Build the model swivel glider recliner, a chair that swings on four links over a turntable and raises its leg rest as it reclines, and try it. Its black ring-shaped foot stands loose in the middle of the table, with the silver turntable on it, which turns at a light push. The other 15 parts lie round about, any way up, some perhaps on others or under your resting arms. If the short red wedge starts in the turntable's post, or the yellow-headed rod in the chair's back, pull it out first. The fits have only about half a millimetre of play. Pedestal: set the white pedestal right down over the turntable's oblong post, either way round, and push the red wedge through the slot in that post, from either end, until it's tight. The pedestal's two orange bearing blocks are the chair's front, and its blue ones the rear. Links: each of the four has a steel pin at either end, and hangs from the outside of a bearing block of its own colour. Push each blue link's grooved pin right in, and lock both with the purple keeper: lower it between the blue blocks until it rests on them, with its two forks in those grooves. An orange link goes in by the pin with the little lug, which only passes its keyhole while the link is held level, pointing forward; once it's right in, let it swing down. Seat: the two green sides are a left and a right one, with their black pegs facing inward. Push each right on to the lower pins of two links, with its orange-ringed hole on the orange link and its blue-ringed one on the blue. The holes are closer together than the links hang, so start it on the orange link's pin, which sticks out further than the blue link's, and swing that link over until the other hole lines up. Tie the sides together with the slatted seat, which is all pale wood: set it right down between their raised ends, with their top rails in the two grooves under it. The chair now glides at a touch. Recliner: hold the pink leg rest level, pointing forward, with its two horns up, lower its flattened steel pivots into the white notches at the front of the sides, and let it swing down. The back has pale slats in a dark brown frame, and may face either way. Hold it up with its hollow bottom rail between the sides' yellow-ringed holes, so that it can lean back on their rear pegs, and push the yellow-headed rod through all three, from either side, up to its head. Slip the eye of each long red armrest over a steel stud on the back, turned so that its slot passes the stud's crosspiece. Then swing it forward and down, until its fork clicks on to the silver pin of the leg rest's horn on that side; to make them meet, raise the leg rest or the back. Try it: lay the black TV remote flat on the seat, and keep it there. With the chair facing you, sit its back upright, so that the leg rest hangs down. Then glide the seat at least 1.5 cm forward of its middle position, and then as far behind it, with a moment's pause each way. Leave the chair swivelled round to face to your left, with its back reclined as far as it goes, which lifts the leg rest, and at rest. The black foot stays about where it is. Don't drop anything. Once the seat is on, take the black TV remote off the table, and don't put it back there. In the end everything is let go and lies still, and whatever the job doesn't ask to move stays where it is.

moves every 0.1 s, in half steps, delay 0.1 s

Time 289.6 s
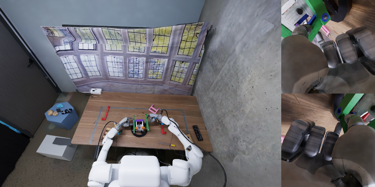C549 R519804409447580471508471405013e600743310 L482801404590544496492524597013e420767282

R496500502
R496500500
R496500500
R492500501
R486500500
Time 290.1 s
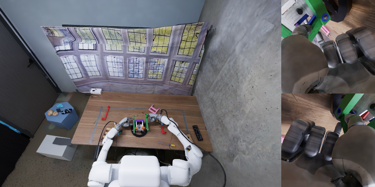C549 R517804409447580471508470405013e600744310 L482801404590544496492524597013e420767282

R484498498
R490498499
R496500500
hold
hold
